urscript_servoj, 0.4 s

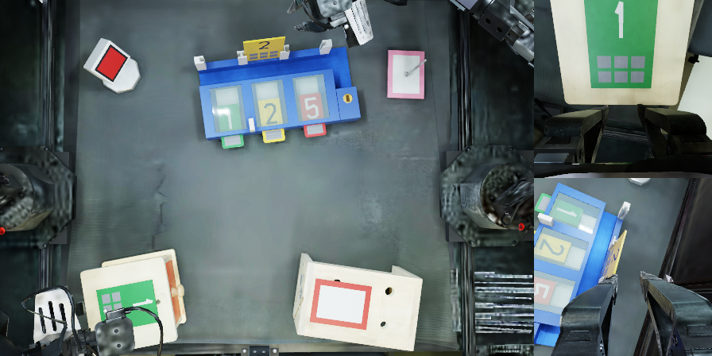R joints -51 9 6 46 55 -102, 290 -63 202, -8 70 -71, 87 40 30, 21. L joints -49 -12 29 1 72 -61, -208 297 148, 0 0 -100, -98 -19 0, 30. Camera -1 1 853, 5 -2 -100, 0 -100 2
servoj([-0.8883, 0.1608, 0.1043, 0.8024, 0.9639, -1.7758]) # right
rq_move(169) # right
servoj([-0.8580, -0.2156, 0.5076, 0.0110, 1.2633, -1.0606]) # left
rq_move(136) # left

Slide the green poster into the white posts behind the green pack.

rq_move(167) # right
servoj([-0.8521, -0.2064, 0.5357, 0.0111, 1.2232, -1.0516]) # left
